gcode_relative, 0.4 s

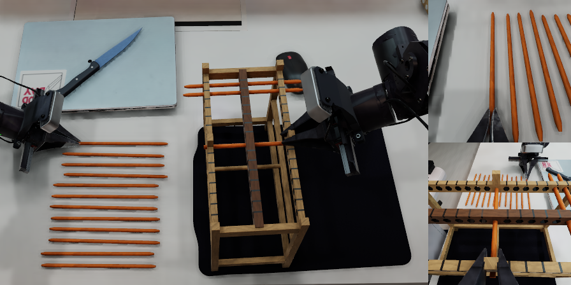R 359 -135 201, -2 86 -51, 100 1 -1, 12. L 479 241 12, -3 -80 -60, -100 6 -2, 5. Camera 0 2 830, 49 -3 -87, -6 -100 1

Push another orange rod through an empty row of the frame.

T1 G91 G1 X0.0 Y0.0 Z0.0 A0.0 B0.0 C0.0 S0.0
T2 G91 G1 X-11.3 Y0.7 Z73.3 A-0.2 B-3.8 C1.2 S0.0
